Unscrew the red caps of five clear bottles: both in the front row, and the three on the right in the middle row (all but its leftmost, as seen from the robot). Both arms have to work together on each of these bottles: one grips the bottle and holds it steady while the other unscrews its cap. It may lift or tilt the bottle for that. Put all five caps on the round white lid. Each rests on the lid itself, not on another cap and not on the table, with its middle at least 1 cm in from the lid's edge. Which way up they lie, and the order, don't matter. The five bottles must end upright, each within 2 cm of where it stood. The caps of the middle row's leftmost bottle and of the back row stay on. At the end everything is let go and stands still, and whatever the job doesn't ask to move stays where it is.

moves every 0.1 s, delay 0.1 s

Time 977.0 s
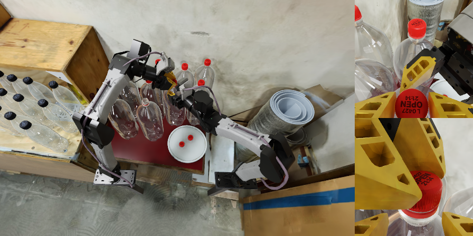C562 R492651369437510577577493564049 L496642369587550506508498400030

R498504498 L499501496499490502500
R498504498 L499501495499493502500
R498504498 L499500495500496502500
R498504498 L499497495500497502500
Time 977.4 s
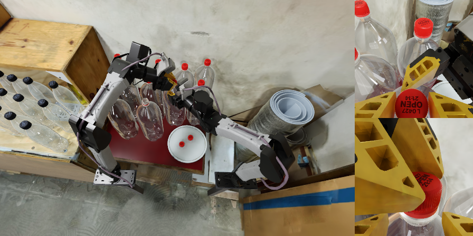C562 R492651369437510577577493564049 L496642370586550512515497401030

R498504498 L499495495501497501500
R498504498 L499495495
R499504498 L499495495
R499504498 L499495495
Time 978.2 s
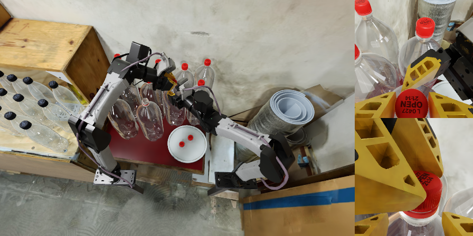C562 R492651369437510577576493564049 L496641369585551514518497402030

R499504499 L500497496
R499504499 L501499497
R500504499 L502500498
R500504499 L502500498
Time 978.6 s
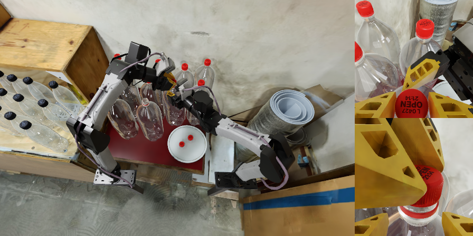C562 R491651369436510576576493565049 L495641369584552516519498402030

R500504500 L502500498
R500504500 L502500498
R500504499 L501500498
R500504499 L501500498
R500503499 L501500498
R500504500 L501499498
R500504500 L501499498
R500504500 L501499498
R500502500 L501496498
R499500500 L501493498
L501489499
L501486499
L501484500
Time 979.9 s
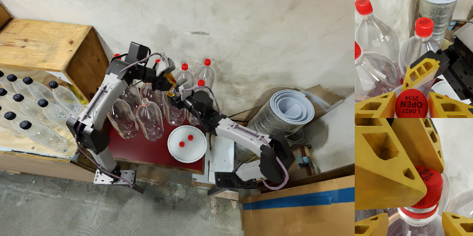C562 R491652368435510576575493565049 L495640368584552516519498402030

L500488500
L497492505
L494495510
L493498511500497502500
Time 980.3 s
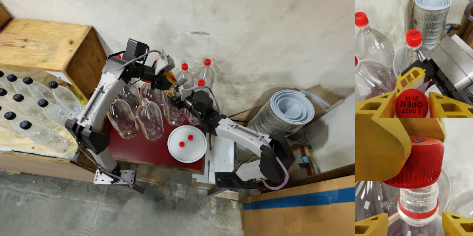C562 R491652368435510576575493565049 L495634365586550513516497401030

L494500511500497502500
L493500509500494502500
L492499506500492502500
L485493494500486503500
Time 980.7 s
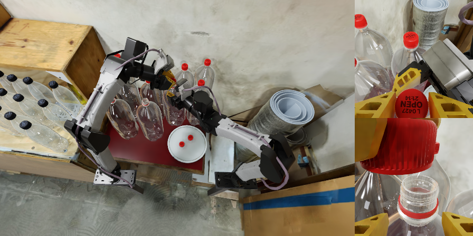C562 R491652368435510576575493565049 L495633364586550512516496401030

L478486483501481503500
L479484464502483503500
L482487454501486503500
R500499501500500501514 L486508453500489504500
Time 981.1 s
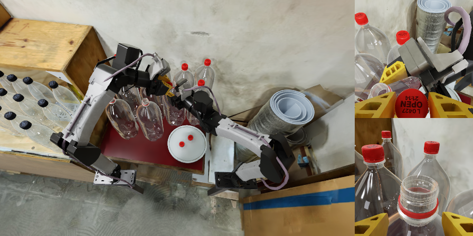C562 R491652368435510576575493565049 L491628352584550521525497403030

R500498501501500501506 L489526458499490505500
R499494501501500502514 L491546464498490507500
R500488500503500503510 L492555468498489507500
R500482500504500504509 L492560471498489506500
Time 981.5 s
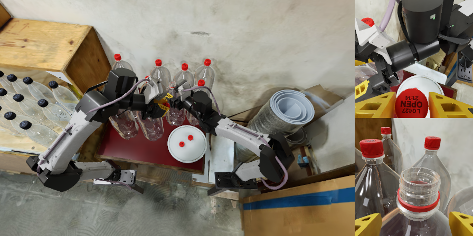C562 R491654368436513575575493566065 L489634330584551521525498403030

R501474500505500505500 L492560472499489506500
R501469499505500505500 L497562481499489505500
R501464499505500506500 L503563490500489505500
R501456500506500506500 L511570504499488506500
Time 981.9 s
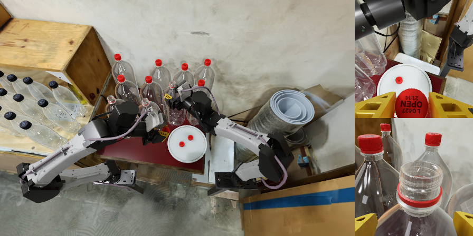C562 R491655369436514575575493566070 L489653314584551519524498403030

R501449500507500507500 L517574511499489507500
R501442499508500509500 L519576516500489506500
R501435499510500510500 L520579516500490507500
R502428499510500510500 L519581515500490508500
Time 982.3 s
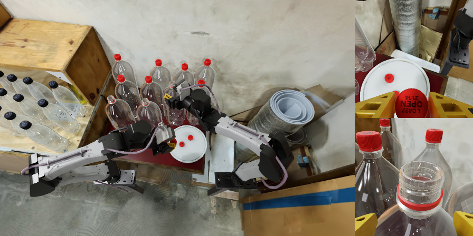C562 R490655369436519575575492566070 L497674312584551520525497403030

R502420499511500511500 L519581514500491508500
R501412499510500511500 L518580513500491508500
R502409499508500509500 L516580513500492508500
R502411498506500507500 L510575512500492508500
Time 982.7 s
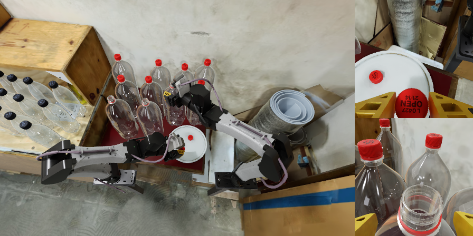C562 R490650369437524574574492566070 L507697312583551521526497403030

R503413498504501506500 L504571512500492508500
R503421497505501507500 L498558512500493508500
R503427497507501508500 L494548512501493507500
R504435497508501509500 L493532512501493505500
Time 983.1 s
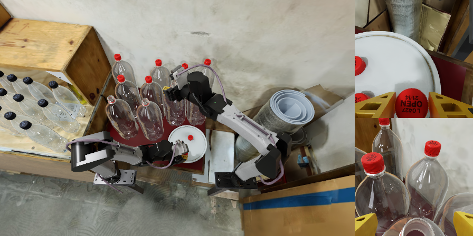C562 R490643369440536571574492567070 L511716312582554521526497404030

R504438497509501509500 L493523512501493505500
R503439497510501511500 L493516512502494505500
R503439497511501512500 L494513513502494504500
R504440497511501512500 L494512512502494504500
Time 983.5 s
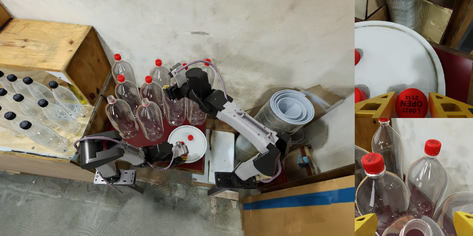C562 R490642369441540570574492567070 L510720312581554521527496404030

R504441497511500512500 L494513512502494505500
R504448496510500511500 L494512512502494505500
R505460495508500508500 L494512512502494504500
R505473495505500505500 L495509511502495503500
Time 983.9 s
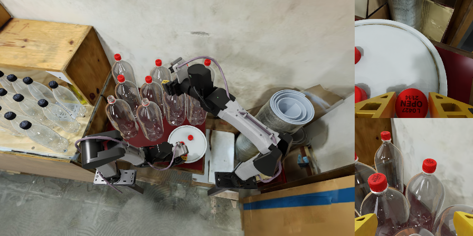C562 R490633369439532572574493566070 L510721312580555522528497404030

R504482496504500503500 L497505508502496502500
R502491498 L498502505
L499500504
hold
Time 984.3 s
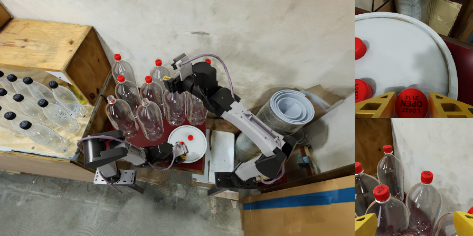C562 R491626368437527573575493566070 L509723314578557525531499405030

hold
hold
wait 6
R503502500499497500500 L501500499500501500517
R507502499499494501500 L501499499500501500517
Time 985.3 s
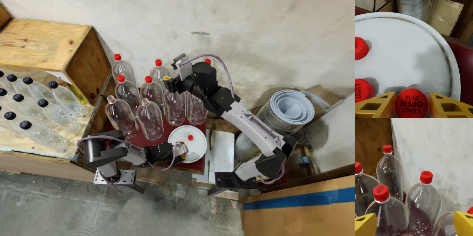C562 R491626368438527573575493566070 L509723314578557526532499405033

R518503497497487502500 L501496500500500499511
R529505496496482502500 L502493500
R536510494495477502505 L503484501501500496500
R534516491493473501505 L505474501502500494500
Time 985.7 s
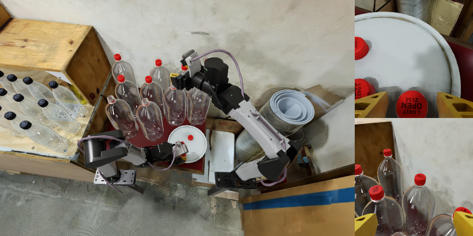C562 R499623370432523569570495571071 L509723314578557526532499405046

R532520489492471500505 L503459501501500496500
R532520488492469500500 L501449501501500498500
R531518487493470501500 L506429504502502495500
R529515489495471502500 L512413506503503492500
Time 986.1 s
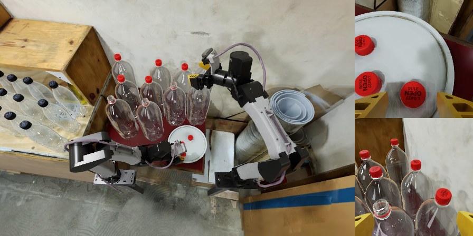C562 R515627371421529554556500583077 L506716314575561525532500405046

R525516492497473503500 L513406504503505490500
R524519495498476504500 L512405501503507489500
R517516496498481504505 L511407506503508489500
R511511498499485504505 L510410512503508490500
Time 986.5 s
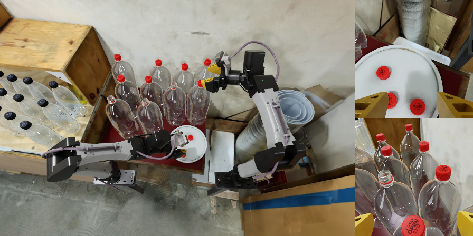C562 R526633370412532535539507592078 L507692316577558524531499405046

R504503498501489504500 L510412520503508490500
R502500499501493504500 L509414524503508491500
R501501499499495504500 L508417527502509492500
R501502500497496504500 L509422527502509493500
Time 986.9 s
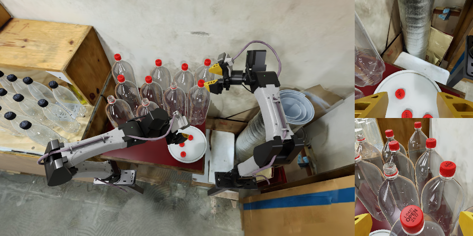C562 R527634369409531528531505595081 L509668326581554523528499404046

R501503500497497503500 L508424526502510493500
R502504501496498503500 L508423525502510493500
R501504501497498502500 L507424526503510493500
R501503500497499502500 L508426527503510492500
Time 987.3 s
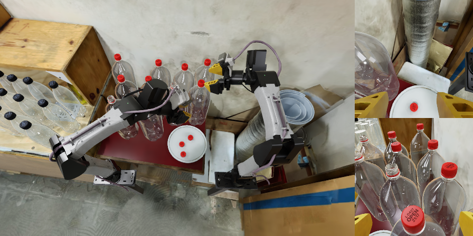C562 R528634369408530526530506595081 L510646339583551520525497403046

L507442534503511492500
L507457541503512492500
L509480545502513493500
L512494545502515493500
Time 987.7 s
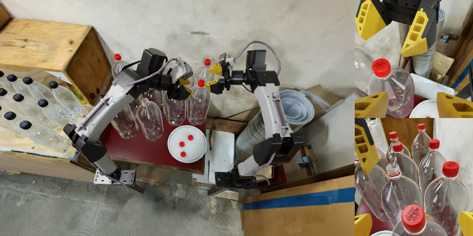C562 R528634369408529525528508596081 L512630355587546517520498402046

L516505533502519494500
L519509522502521495500
L517505507502519495500
L514498500502515495500
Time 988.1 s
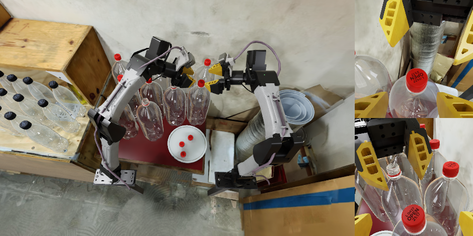C562 R528634369408529525528508596081 L517636371589545505508496400046

L507490493502510495500
L503485492503507495500
L500486491502505496500
L500488493502504497500
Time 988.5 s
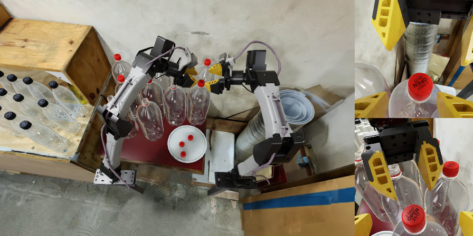C562 R528634369408529525528509595081 L520638372590543498500497400046

L500491494501503497500
L500491494500503498500
L500493495500502498500
L500494497
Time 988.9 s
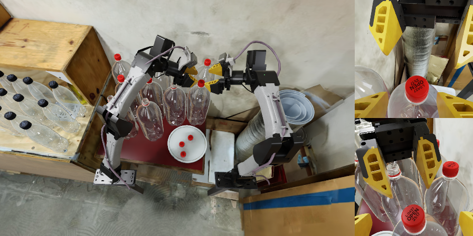C562 R528635369408529525528509595081 L520636371591542497498497400046

L500498498
hold
hold
hold
